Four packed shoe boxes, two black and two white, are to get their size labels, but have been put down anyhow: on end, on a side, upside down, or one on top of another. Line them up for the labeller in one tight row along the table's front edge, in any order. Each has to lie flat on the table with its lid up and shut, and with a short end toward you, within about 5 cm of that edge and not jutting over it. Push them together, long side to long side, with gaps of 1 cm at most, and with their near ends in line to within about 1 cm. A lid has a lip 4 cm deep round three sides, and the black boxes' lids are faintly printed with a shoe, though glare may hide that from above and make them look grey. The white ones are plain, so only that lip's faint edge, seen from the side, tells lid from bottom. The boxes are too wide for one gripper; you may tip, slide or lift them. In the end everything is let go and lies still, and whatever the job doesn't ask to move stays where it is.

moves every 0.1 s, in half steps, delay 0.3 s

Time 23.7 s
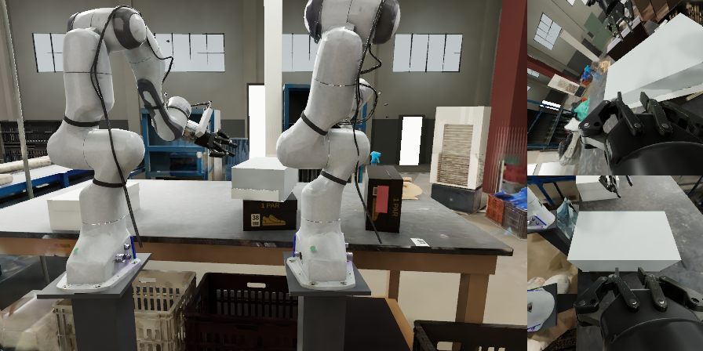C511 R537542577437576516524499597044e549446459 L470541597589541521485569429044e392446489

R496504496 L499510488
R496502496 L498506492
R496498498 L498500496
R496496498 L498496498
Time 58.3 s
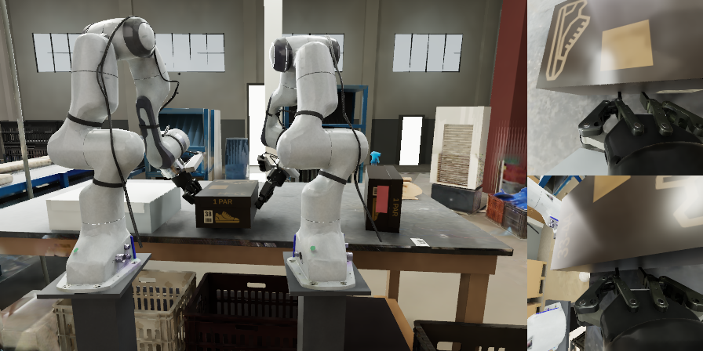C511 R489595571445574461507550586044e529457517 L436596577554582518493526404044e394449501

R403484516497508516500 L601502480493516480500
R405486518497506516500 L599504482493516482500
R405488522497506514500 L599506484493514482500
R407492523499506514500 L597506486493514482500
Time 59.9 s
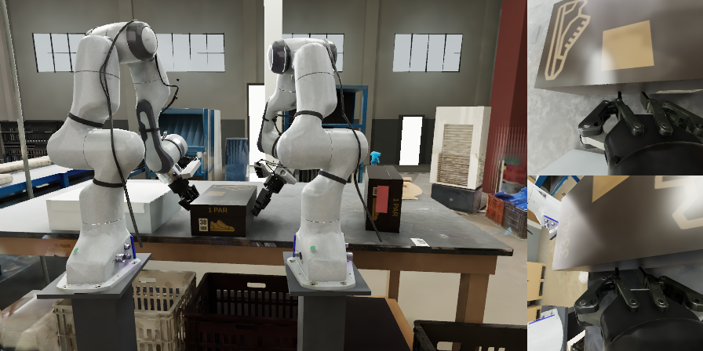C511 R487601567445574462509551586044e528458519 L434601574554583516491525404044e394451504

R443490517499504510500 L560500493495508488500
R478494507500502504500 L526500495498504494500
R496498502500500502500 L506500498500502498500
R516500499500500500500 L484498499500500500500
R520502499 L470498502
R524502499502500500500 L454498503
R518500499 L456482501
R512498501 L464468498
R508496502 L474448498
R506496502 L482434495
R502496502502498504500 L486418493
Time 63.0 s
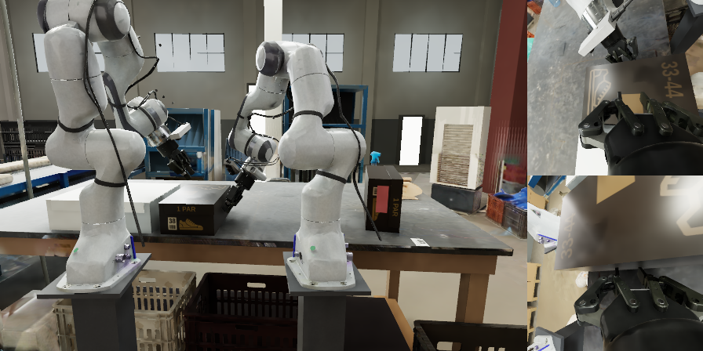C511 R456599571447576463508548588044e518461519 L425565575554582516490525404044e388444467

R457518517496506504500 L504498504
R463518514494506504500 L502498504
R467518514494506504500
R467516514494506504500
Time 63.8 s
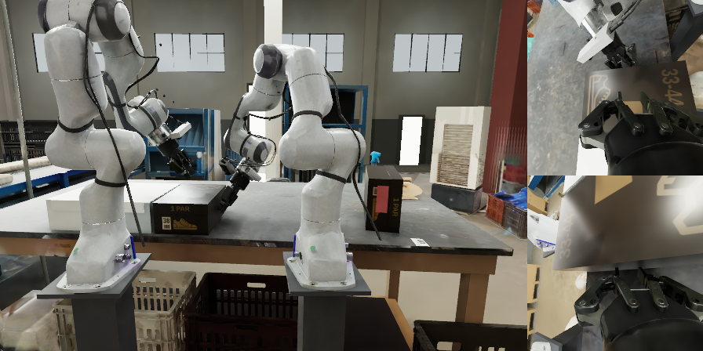C511 R452600573446576463508548587044e516463521 L426564575554583516490525404044e389444467

R496502502
R498496502
R498492502
R498492502
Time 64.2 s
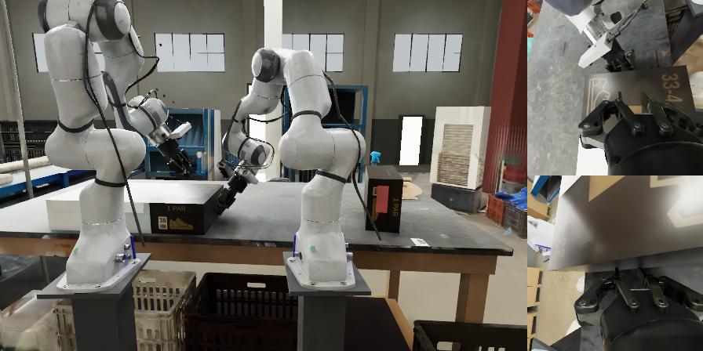C511 R449602574445575463509550586044e515465524 L426564575554583516490525404044e389444467

R514496499
R530500496500500500500
R540494496
R550488493
R552470491
R549452487
R545428481
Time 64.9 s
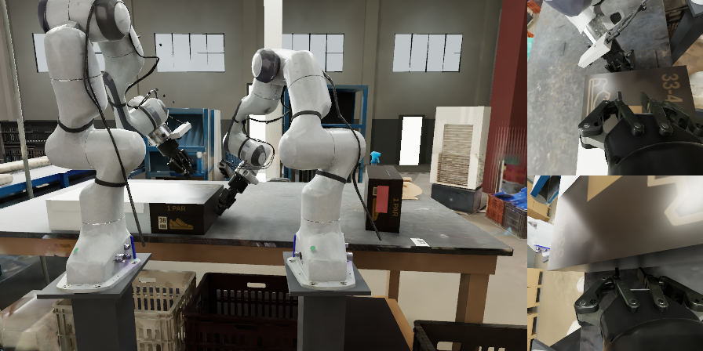C511 R450603575444575463510550586044e515465524 L426564575554583516490525404044e389444467

R545410477
R547392473
R550380469500494494500
R566364466500496492500
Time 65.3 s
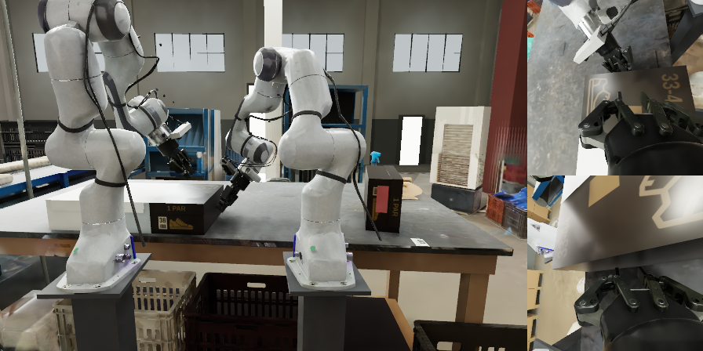C511 R451598577443574464510550586044e517463522 L426564575554582516490525404044e389444467

R580354467502496492500
R632370466506498492500
R676394466510500491500
R712420464512502491500
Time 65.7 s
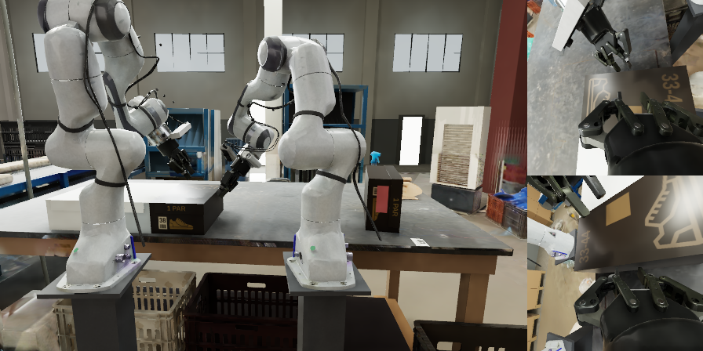C511 R452579578442573464509549586044e522456512 L426564575554582516490525404044e389444467

R726438459512502491500
R724448457512498491500
R718452455514498493500
R712456456514498493500
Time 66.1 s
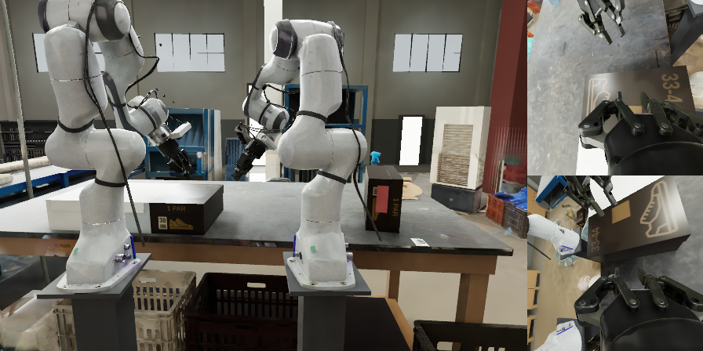C511 R475565579443577471513544589044e531449500 L426564575554583516490525404044e389444467

R708458456514498493500
R706460454514498493500
R704462454514496493500
R702466454514496493500
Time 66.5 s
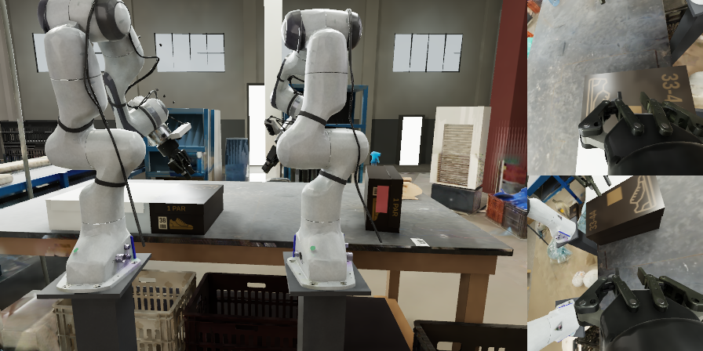C511 R502558579444579477516538591044e538445490 L426564575554583516490525404044e389444467

R700468456512496495500
R698470460512498495500
R698472462512498493500
R700476464510496493500
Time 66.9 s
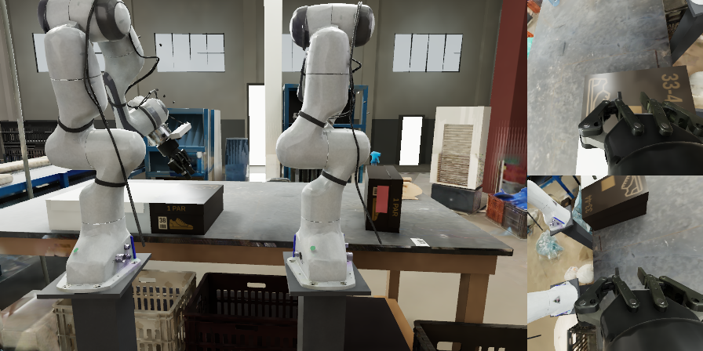C511 R535552579445582486520529594044e544444483 L426564575554583516490525404044e389444467

R698480464508496494500
R701490468508496494500
R705500472506496494500
R707510472504496494500
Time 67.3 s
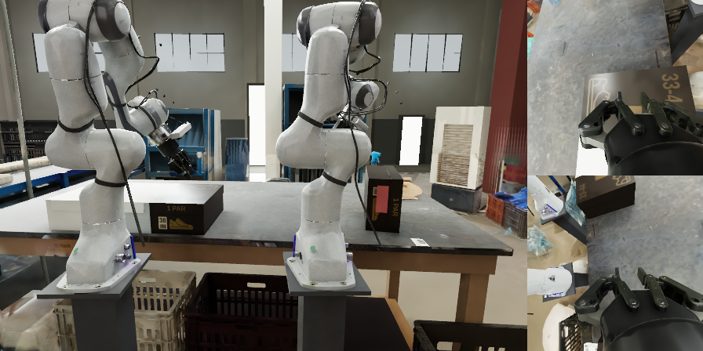C511 R560547578446584495523520595044e547445482 L426564575554583516490525404044e389444467

R707516474502496494500
R705522476502496496500
R701526480504496498500
R697538483506498500500
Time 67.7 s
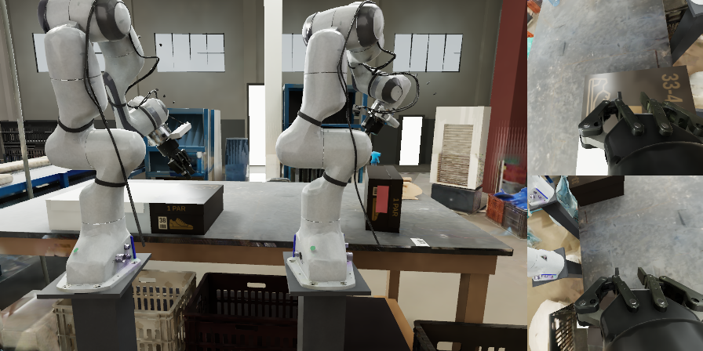C511 R592545577449586504525511596044e552447490 L426564575554583516490525404044e389444467

R697550483506498502500
R679572482506498502500
R661588479506498502500
R619602479504498502500
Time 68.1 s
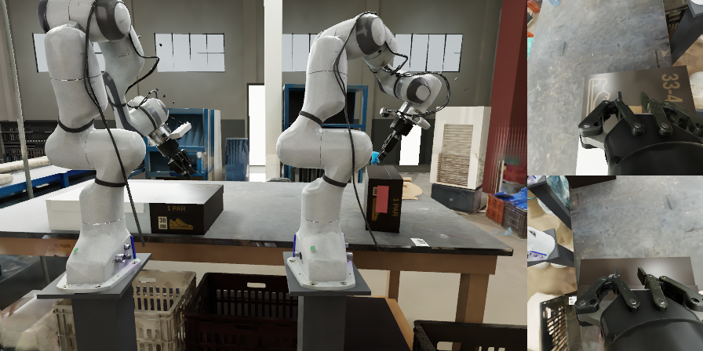C511 R621548577451587510527504596044e561454504 L426564575554583516490525404044e389444467

R581606479502498502500
R545572479
R525536479
R515506479
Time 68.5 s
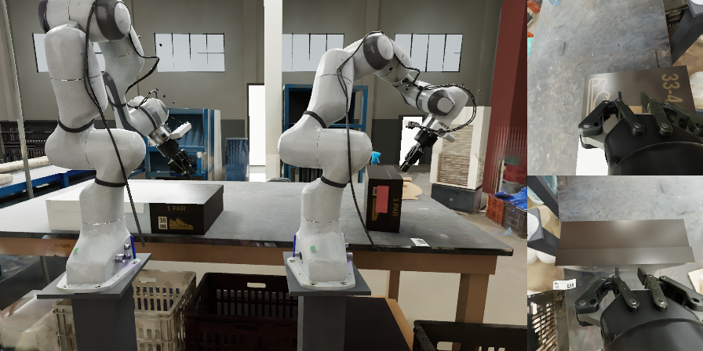C511 R639560577452586515528499596044e571463514 L426564575554583516490525404044e389444467

R511490477
R510488473
R508492471
R506494472
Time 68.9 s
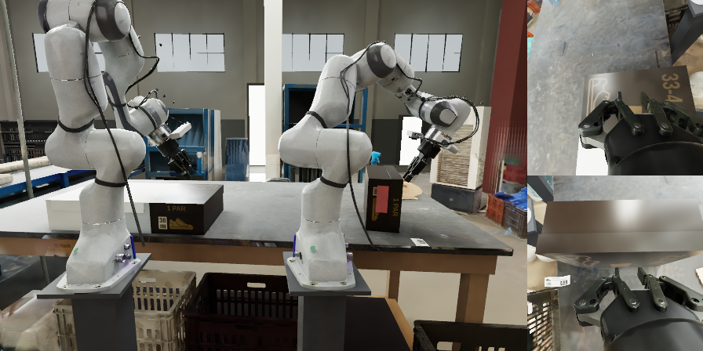C511 R642568578451586514527500596044e575468519 L426564575554583516490525404044e389444467

R501494476
R495494484
R491494490
R492496494
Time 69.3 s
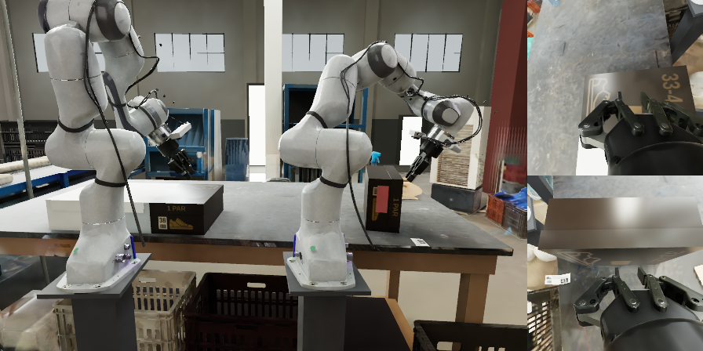C511 R644568576451586515527499596044e576468518 L426564575554583516490525404044e389444467

R492498494
R494500494
R494502494
R496502496
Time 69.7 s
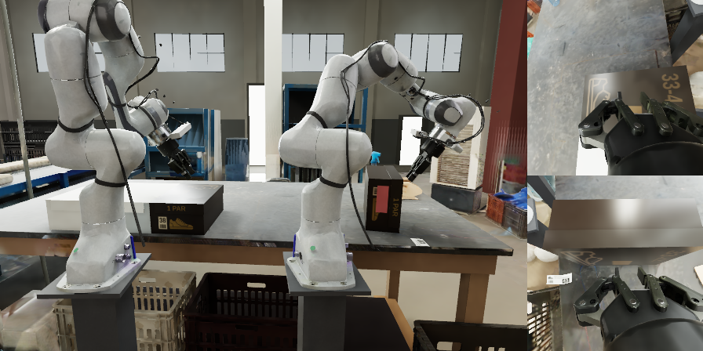C511 R644567575451586515527499596044e576468517 L426564575554583516490525404044e389444467

hold
hold
R504502502
R504502502
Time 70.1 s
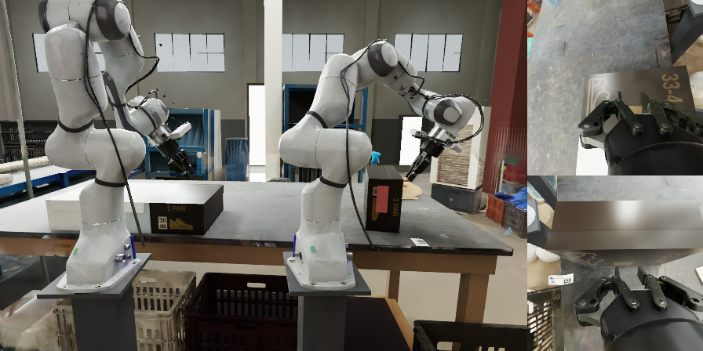C511 R643567575450586514527500596044e576467517 L426564575554583516490525404044e389444467

R504502502
R504502502
hold
hold
hold
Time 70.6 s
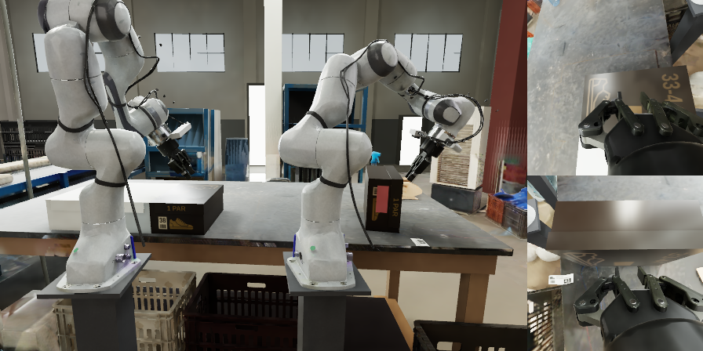C511 R643567575451586514527500596044e575467517 L426564575554583516490525404044e389444467

hold
R494536502
R490572503
R482614505
R478642509
R481648513
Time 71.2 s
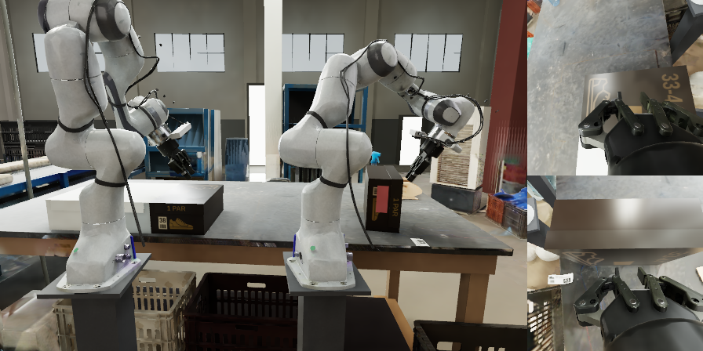C511 R643568575451586514527500596044e575467517 L426564575554583516490525404044e389444467

R483642517
R489616519506502504500
R491594519506502504500
R491560519508502504500
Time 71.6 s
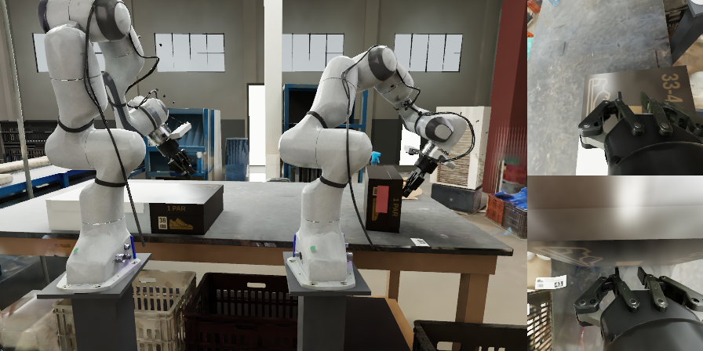C511 R639588574452587511526502597044e576471521 L426564575554583516490525404044e389444467

R489536521508502502500
R479520523508504502500
R469510526508504502500
R446506529508504502500
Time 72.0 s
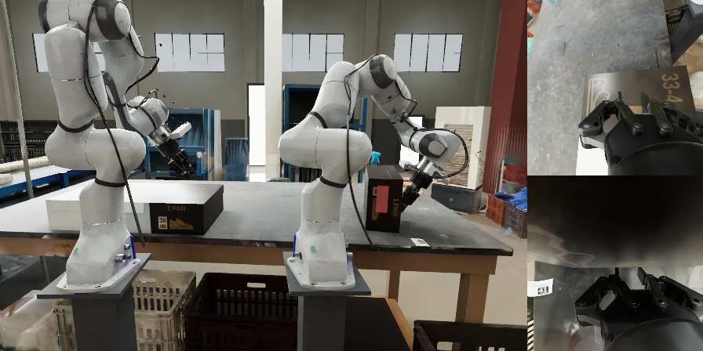C511 R636599575451587510526503597044e578475525 L426564575554583516490525404044e389444467

R420502535508504504500
R392498540508504506500
R374494543506504508500
R366492542506506508500
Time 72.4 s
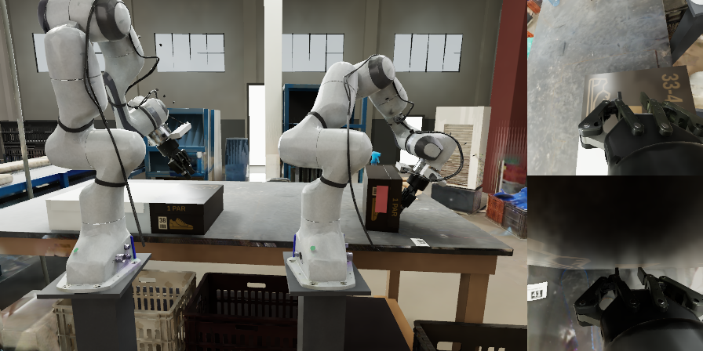C511 R634601576453588511525502597044e576475526 L426564575554583516490525404044e389444467

R366492542504508508500
R370492538506508506500
R372490537506508506500
R380490535506508506500
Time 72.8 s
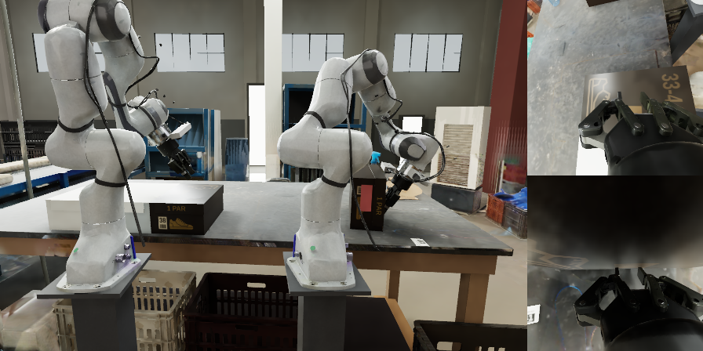C511 R619602582453588510524501597044e569470525 L426564575554583516490525404044e389444467

R384490535504508508500
R404490530504508508500
R419490527504510508500
R447490519504510506500
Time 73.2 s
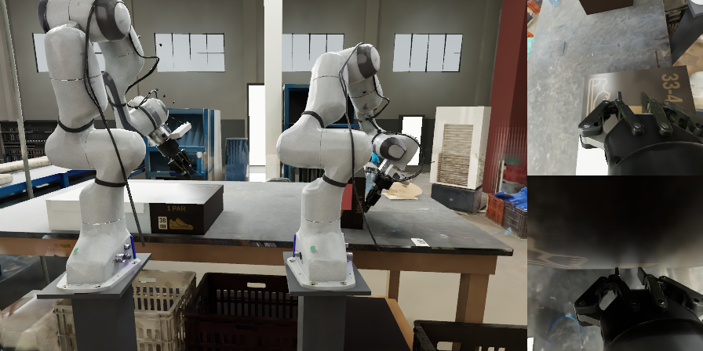C511 R602602586453588511523500597044e562466524 L426564575554583516490525404044e389444467

R467490514504510506500
R481490513504508506500
R485492513504508506500
R487492513504508508500
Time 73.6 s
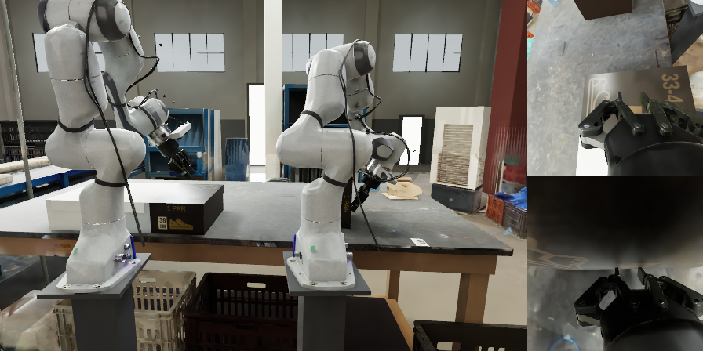C511 R592602588453588511523501597044e558463522 L426564575554583516490525404044e389444467

R489492513504508506500
R491494511502504504500
R494494506
R498496504
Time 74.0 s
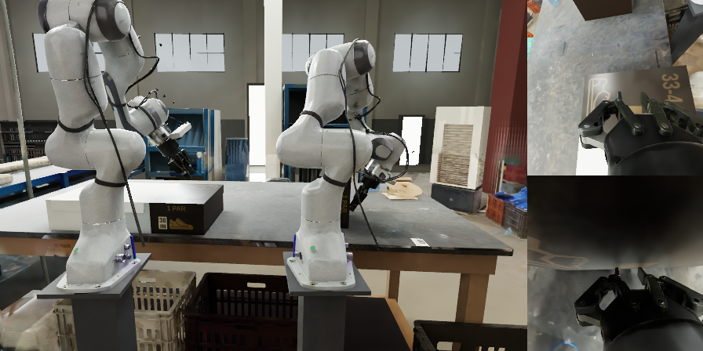C511 R591602589452587513526500597044e558463522 L426564575554583516490525404044e389444467

hold
hold
hold
R518498495
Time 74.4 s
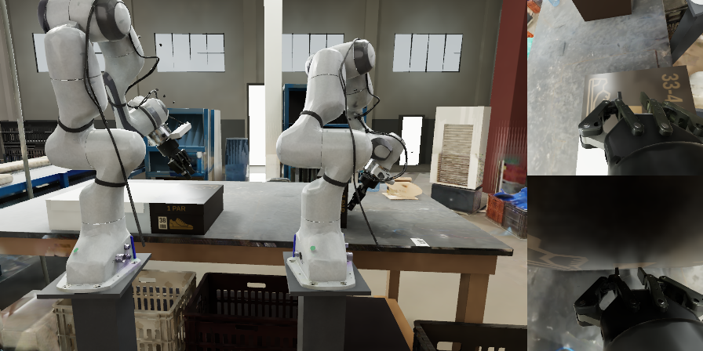C511 R589601590452586514527499596044e558462522 L426564575554583516490525404044e389444467

R533500490
R541490490
R547482489
R542468492
R533454490500494494500
R529436486498494494500
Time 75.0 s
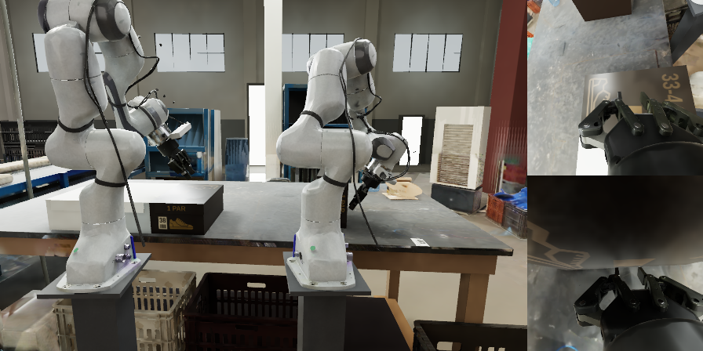C511 R591600589450585515529500596044e559462521 L426564575554583516490525404044e389444467

R525422485496494494500
R525402483494494494500
R525386481494494492500
R523376483496496492500 L506494502504506500500
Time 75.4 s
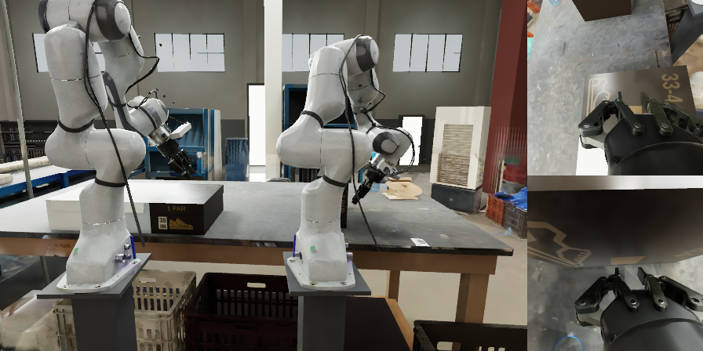C511 R594593590450585517529498596044e559460517 L426564575554583516490525404044e389444467

R521370483498496492500 L514486503506512502500
R519406485506494494500 L555474511520538505500
R517444485512494493500 L593462517531560508500
R517480483516492493500 L625462519539578510500
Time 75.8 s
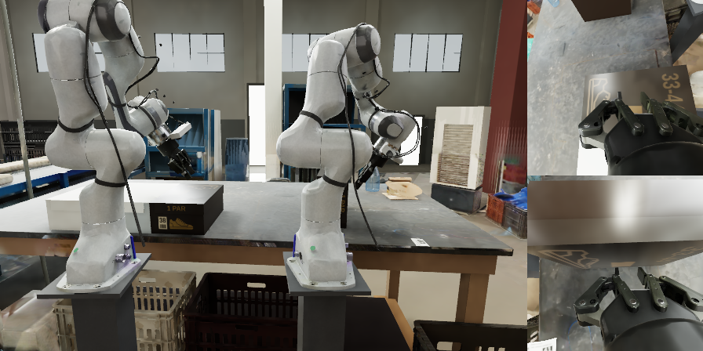C511 R595575590449584517529497596044e557454508 L426564575554582516489526404044e389444468

R515502481518492493500 L640468522541584512500
R515506487522492495500 L642480526543588512500
R518502493524494495500 L638488530545588511500
R518496495526496495500 L636492534545588509500
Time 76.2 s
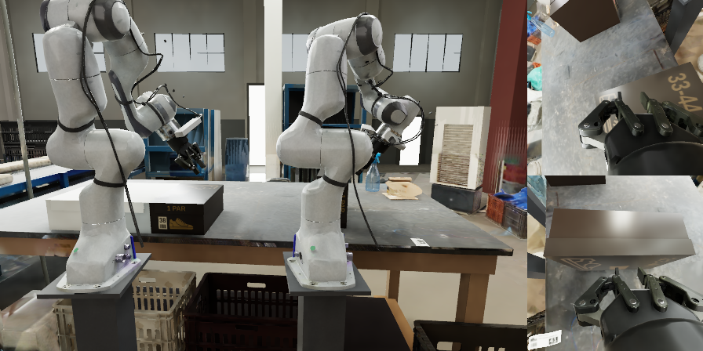C511 R595563589449583523527490596044e555450500 L441557578557581514458543421044e389444470

R518492495528496492500 L638494534547588509500
R518492493528496492500 L640494536547588507500
R516490493528496492500 L642492536548586505500
R516490493528496492500 L642492536548586503500
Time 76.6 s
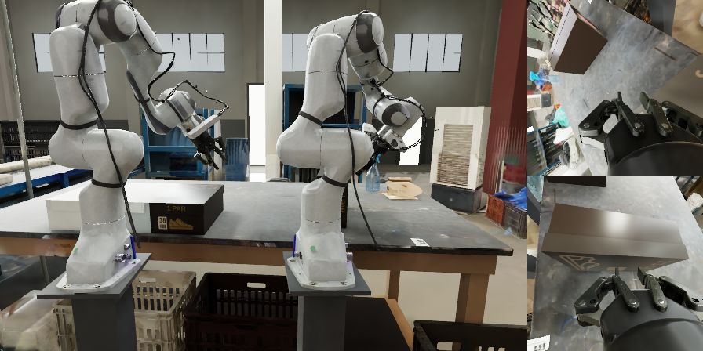C511 R595562589448580531525480595044e555449497 L459554581559581508431555454044e392444477

R516492493528496492500 L642492536550586501500
R518492493528498492500 L642492536550586499500
R518492493528498492500 L644494536550586499500
R518492493527498490500 L646494536550586497500
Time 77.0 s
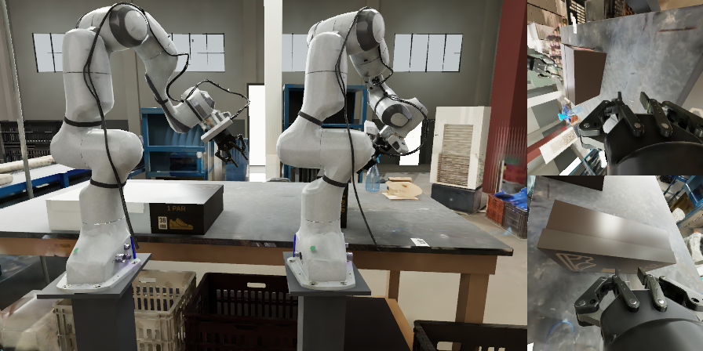C511 R595559589448574542523466591044e554448493 L482552586560580502420560510044e397447490

R518492493527498490500 L648494535552586495500
R518492493525498491500 L650494535552584491500
R518492493525498491500 L650494535552584491500
R518492493525498491500 L650496537551584489500
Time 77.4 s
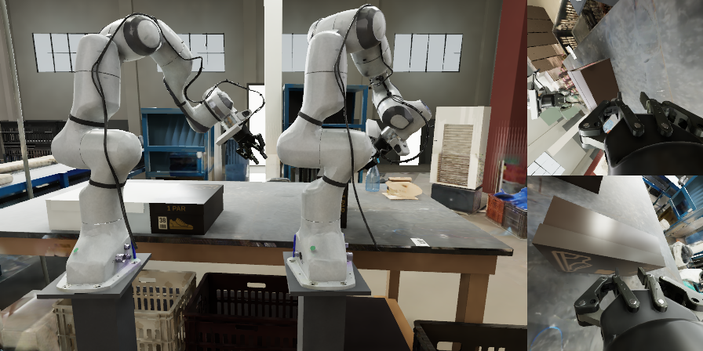C511 R595557590447569550523455586044e554447491 L500551589561579497433553552044e402451501

R516492493527500490500 L650496537551584487500
R516490493527500490500 L652498535549584485500
R514490491526498493500 L650500535549584485500
R514490491524498493500 L640508534547578485500
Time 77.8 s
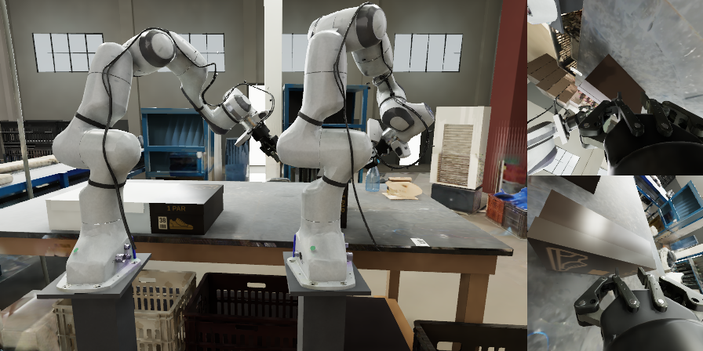C511 R596554590448562559521442579044e554446488 L524551594562578492472532590044e411461514

R514490491524498493500 L630516533545572483500
R514496491516500493500 L589512523529550488500
R514500491510500493500 L555504517516528493500
R514502491506500494500 L525492511506514496500
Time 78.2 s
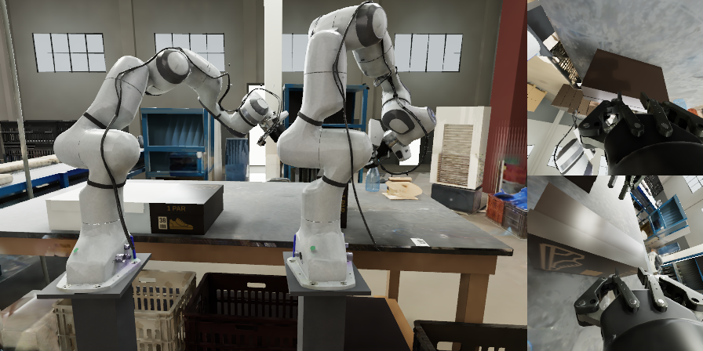C511 R596552590449555566520433571044e553446487 L543553598563576486513507599044e419473525

R514502493504500494500 L510482503502508500500
R514504493504500494500 L504478496
R514506491504500494500 L504480494
R512506493 L502484494
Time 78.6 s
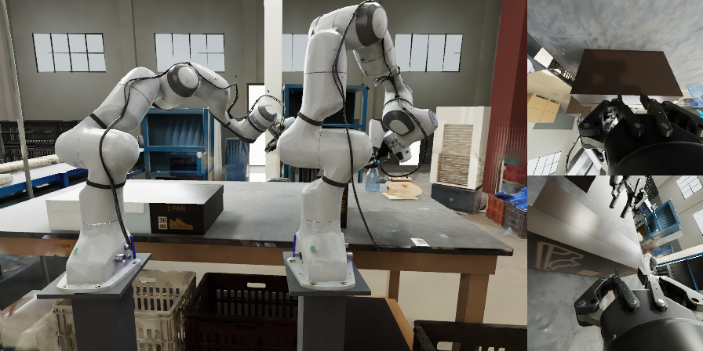C511 R596551590449553568520430569044e553446486 L549556601564575485523500597044e423481529

R508506496 L500492496
R504504500
hold
hold
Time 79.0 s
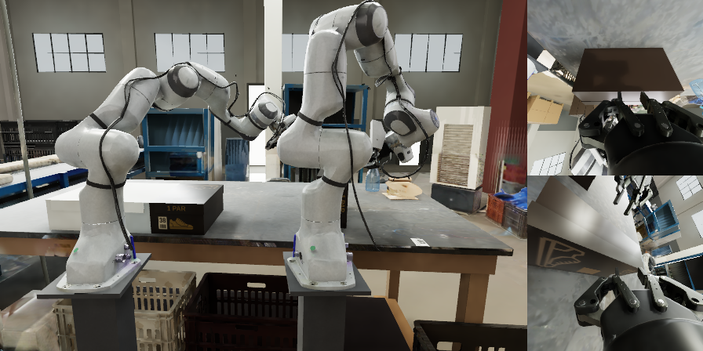C511 R597552589450553569518429568044e554446486 L550553600564575484527499596044e424482529

hold
hold
hold
hold
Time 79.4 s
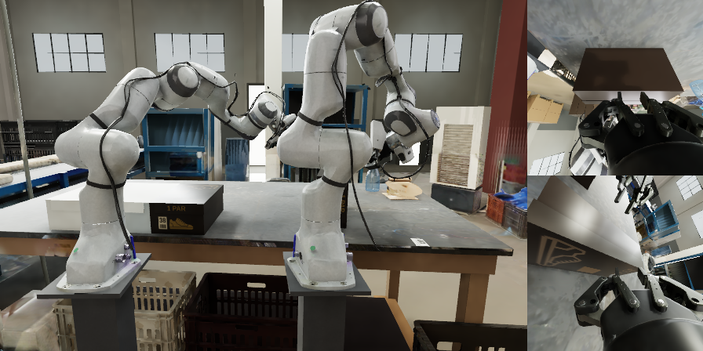C511 R597552589450552569518428567044e554446486 L550553600563576483526500597044e423482529

hold
hold
hold
R496534502 L506536500
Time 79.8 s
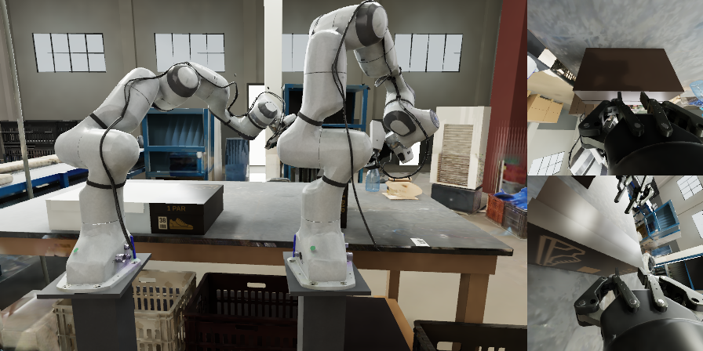C511 R597552589450553569518428568044e554446486 L550553600563576483526500597044e423482530

R490570505 L512570497
R484614505 L520612497
R480650507 L528638498
R482662509494496500500 L532642498
R483660513492496500500 L534632498506502496500
R483638515494496500500 L534606502506502496500
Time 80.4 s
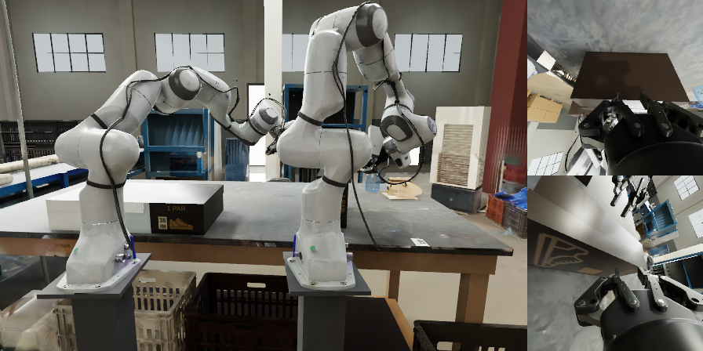C511 R595558589451551571519427566044e555447489 L550563599562576482525503597044e425485531

R485614517496496500500 L534582506506502496500
R485578525 L535550512508502496500
R486550529 L537528518508502496500
R482528529 L539512516508502496500
